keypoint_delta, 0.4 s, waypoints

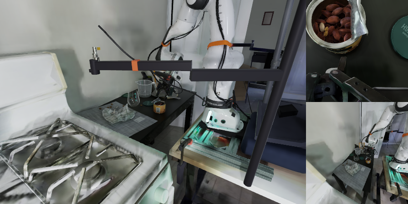R 57 480 1139, -38 87 -30, -61 0 79, 89. Camera 539, 0 41 91, 100 0 0

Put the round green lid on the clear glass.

R407485516582531564596531574
